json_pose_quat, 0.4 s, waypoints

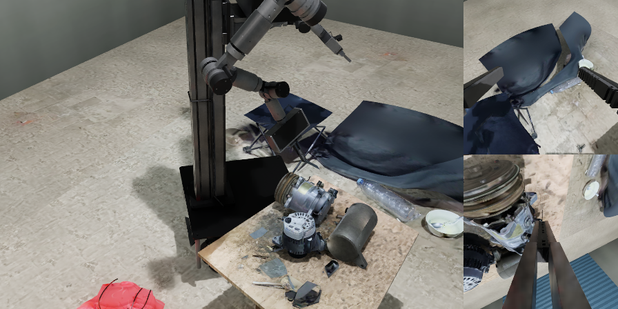R 170 -268 199, 46 -14 -88, 82 46 35, 1. L 585 399 285, 73 2 -68, 1 -100 -3, 92. Base. Camera -391 -1744 1281, 16 81 -56, 98 -20 0
{"right": {"position": [0.170, -0.268, 0.199], "rotation": [0.240, 0.518, 0.819, 0.065], "gripper": 0.001}, "left": {"position": [0.585, 0.399, 0.285], "rotation": [0.013, -0.917, 0.002, -0.400], "gripper": 0.092}, "base": [0.000, 0.000, 0.000]}

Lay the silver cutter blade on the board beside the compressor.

{"right": {"position": [0.202, -0.246, 0.179], "rotation": [0.248, 0.568, 0.782, 0.071], "gripper": 0.000}, "left": {"position": [0.586, 0.399, 0.285]}}
